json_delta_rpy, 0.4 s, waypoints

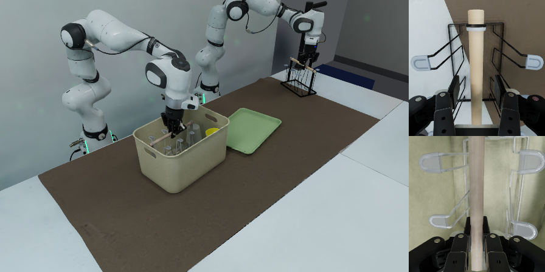R 493 -271 185, -22 -2 -98, 97 9 -22, 15. L 438 828 166, 0 0 -100, -33 -94 0, 48. Camera 1403 -896 935, -61 55 -57, 67 75 0

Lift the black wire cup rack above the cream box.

{"right": {"position": {"x": 2.3, "y": 2.3, "z": -3.5}, "rotation": {"roll": 0.2, "pitch": 0.1, "yaw": 0.0}, "grip": 0.00}, "left": {"position": {"x": -0.4, "y": -0.7, "z": -0.5}, "rotation": {"roll": -0.1, "pitch": 0.0, "yaw": 0.0}, "grip": 0.09}}
